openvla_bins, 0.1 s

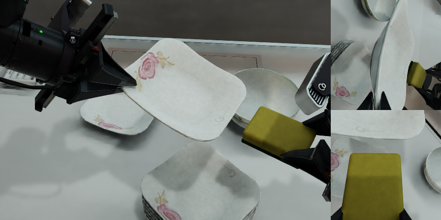R 168 41 469, -58 11 81, 56 -66 50, 47. L -52 -35 481, 76 24 61, 62 -55 -55, 7. Camera 609, 0 -68 -74

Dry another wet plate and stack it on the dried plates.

126 124 132 141 123 131 7 127 124 125 127 131 121 0
